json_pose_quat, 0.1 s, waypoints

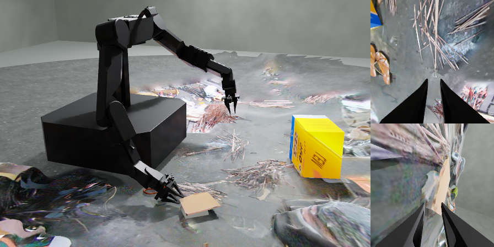R 393 -403 38, 89 0 -46, 46 0 89, 34. L 426 378 182, 19 -7 -98, -97 -18 -18, 24. Camera 901 -1732 893, -32 88 -34, 94 34 0
{"right": {"position": [0.393, -0.403, 0.038], "rotation": [0.366, 0.603, 0.606, 0.367], "gripper": 0.034}, "left": {"position": [0.426, 0.378, 0.182], "rotation": [0.036, -0.763, 0.638, -0.094], "gripper": 0.024}}

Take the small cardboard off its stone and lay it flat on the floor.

{"right": {"position": [0.406, -0.404, 0.038], "rotation": [0.369, 0.603, 0.605, 0.367], "gripper": 0.033}, "left": {"position": [0.427, 0.379, 0.182], "rotation": [0.037, -0.759, 0.643, -0.095], "gripper": 0.026}}
